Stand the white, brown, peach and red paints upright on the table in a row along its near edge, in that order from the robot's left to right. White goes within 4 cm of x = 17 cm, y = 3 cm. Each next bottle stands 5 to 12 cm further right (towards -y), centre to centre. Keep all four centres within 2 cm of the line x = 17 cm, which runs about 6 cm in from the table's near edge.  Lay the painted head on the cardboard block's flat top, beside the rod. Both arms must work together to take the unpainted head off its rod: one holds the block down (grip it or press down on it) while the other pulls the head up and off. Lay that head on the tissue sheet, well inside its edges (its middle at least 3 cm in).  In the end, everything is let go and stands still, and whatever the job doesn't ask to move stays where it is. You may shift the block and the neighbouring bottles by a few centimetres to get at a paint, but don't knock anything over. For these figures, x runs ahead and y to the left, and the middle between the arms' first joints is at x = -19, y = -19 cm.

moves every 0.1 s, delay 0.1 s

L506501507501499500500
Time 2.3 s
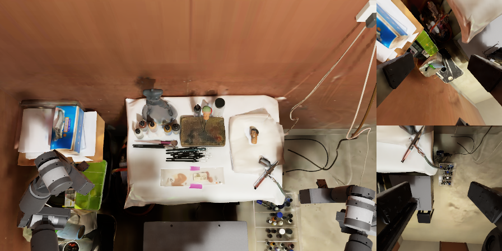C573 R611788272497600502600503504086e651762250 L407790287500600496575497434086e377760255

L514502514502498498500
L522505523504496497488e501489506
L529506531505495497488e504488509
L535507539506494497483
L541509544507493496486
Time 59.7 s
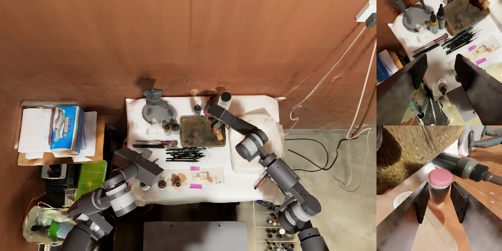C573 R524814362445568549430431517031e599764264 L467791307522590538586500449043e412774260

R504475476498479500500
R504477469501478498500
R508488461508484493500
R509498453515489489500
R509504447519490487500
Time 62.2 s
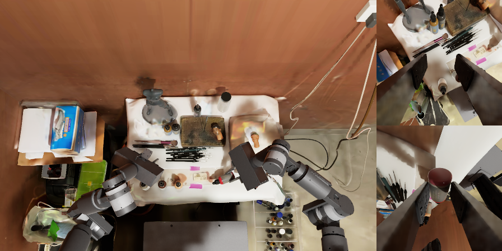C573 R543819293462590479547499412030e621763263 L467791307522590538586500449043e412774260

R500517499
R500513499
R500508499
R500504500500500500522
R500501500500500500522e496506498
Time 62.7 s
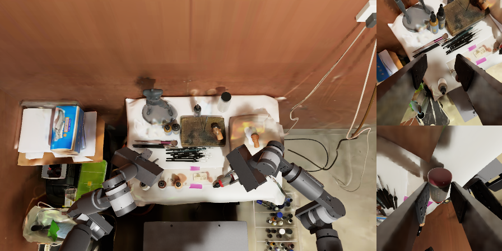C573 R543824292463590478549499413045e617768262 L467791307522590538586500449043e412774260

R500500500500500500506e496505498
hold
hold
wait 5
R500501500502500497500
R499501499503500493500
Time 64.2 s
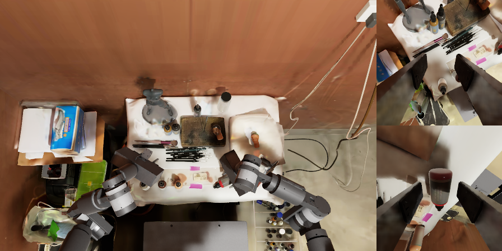C573 R541826291497600496546498411051e601766262 L467791307522590538586500449043e412774260

R494502497512501477500
R495503498510500480500
R494504497508500484500e461500487
R495506497505500491500e474505488
R496509498503500495500
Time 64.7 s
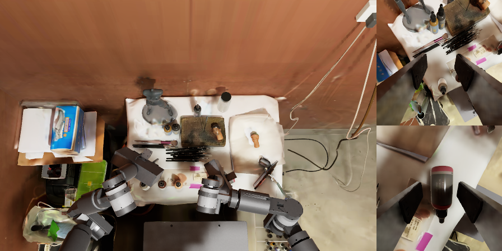C573 R539828290529595513545499411051e581763260 L467791307522590538586500449043e412774260

R499505499501500498473
R500501499500500500473
R500500500500500500491
R500500500500500500492
R500500500500500500492
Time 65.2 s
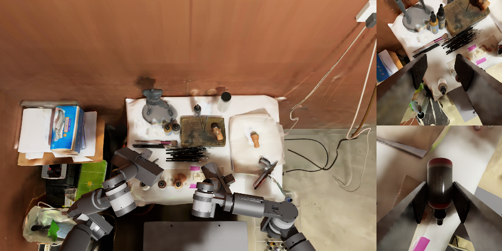C573 R539830290531594514545499410033e579764258 L467791307522590538586500449043e412774260

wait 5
R500495500499502503490
R499490500497504506490
R497487499496507512490
R494483499495509517490
R490485499495511520490
R485486498495512523490
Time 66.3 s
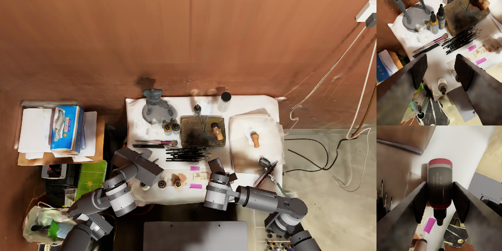C573 R536822289508600504531502405033e589766260 L467791307522590538586500449043e412774260

R483487498495512524490
R482489499495513525490
R482491498496513525490
R483492498497512525490
R482495498499512525490
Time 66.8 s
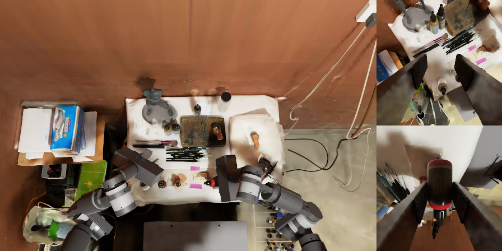C573 R525817287461592499508502400033e604778254 L467791307522590538586500449043e412774260

R482497498500513525490
R483499498501513524490
R483501498503513524490
R483503498504513525490
R483504498504512524490
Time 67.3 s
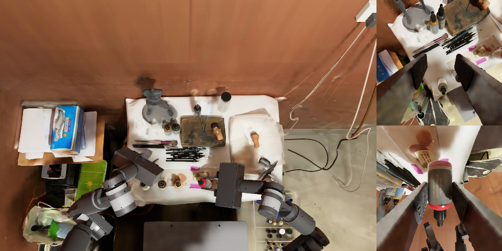C573 R516815287427567514484503401033e613795235 L467791307522590538586500449043e412774260

R484504497504512523490
R485504497503511521490
R491511498502508515490
R494515500501505509490
R497513499500502504490
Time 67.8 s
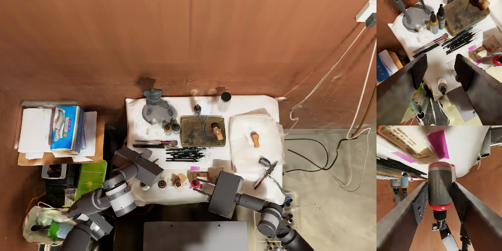C573 R508820286413536533465500406033e615805208 L467791307522590538586500449043e412774260

R499509499
R500507500e497501496
R500506500e497501496
R500502500500500500518
R500500500500500500518
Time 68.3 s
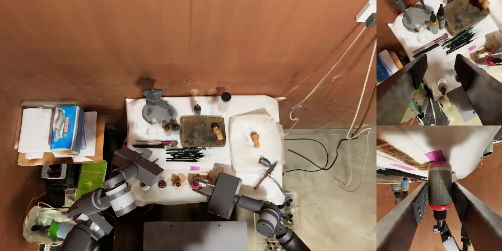C573 R508823286412535533465500406043e614805205 L467791307522590538586500449043e412774260

R500500500500500500506
hold
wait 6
R507497497
R515495494
R522486493
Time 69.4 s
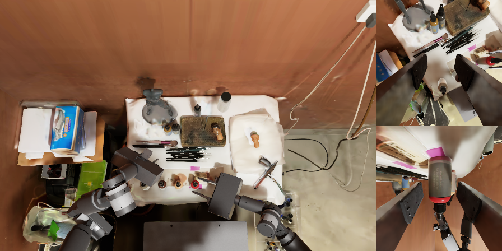C573 R511822285412534533465500406050e616805204 L467791307522590538586500449043e412774260

R527478492
R521472496
R513469501
R508477502
R505486502
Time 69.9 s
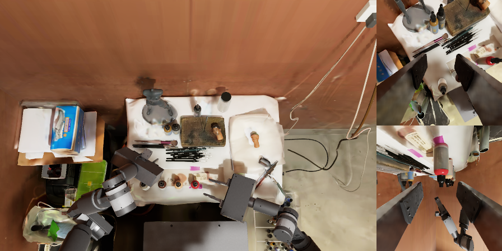C573 R520808283412534533465500406050e622804203 L467791307522590538586500449043e412774260

R502493501e496501500
R500498500e495501498
hold
hold
hold
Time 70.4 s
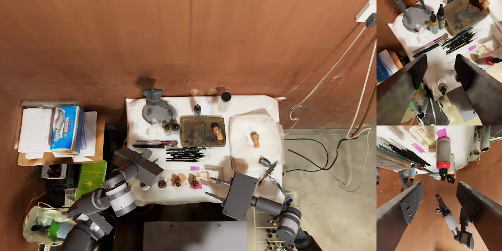C573 R521806284412535533465500406050e622804204 L467791307522590538586500449043e412774260

hold
hold
hold
hold
hold
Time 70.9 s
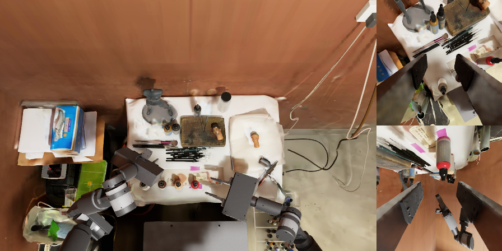C573 R521806284412535533465500406050e622804204 L467791307522590538586500449043e412774260

hold
hold
hold
hold
hold
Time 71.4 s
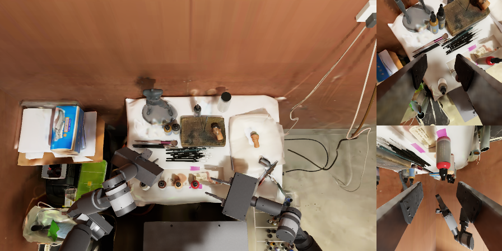C573 R521806284412535533465500406050e622804204 L467791307522590538586500449043e412774260

done
